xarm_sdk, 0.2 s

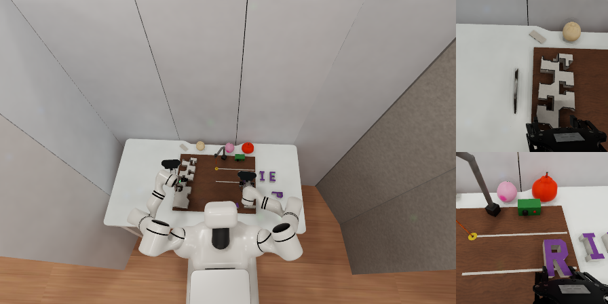R 402 -135 65, 54 -4 -84, -7 -100 1, 42. L 386 267 107, 35 2 -94, 7 -100 0, 61. Camera -140 -18 1452, 48 0 -88, 3 -100 1
right.set_servo_cartesian([402.2, -135.3, 64.9, 179.3, -33.1, -3.4])
right.set_gripper_position(575)
left.set_servo_cartesian([385.7, 267.0, 106.9, 179.9, -20.6, 4.0])
left.set_gripper_position(839)

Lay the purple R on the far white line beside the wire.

right.set_servo_cartesian([416.6, -100.2, 61.0, 179.9, -33.0, -2.7])
right.set_gripper_position(405)
left.set_servo_cartesian([385.6, 267.0, 106.9, 179.9, -20.5, 3.9])
left.set_gripper_position(850)
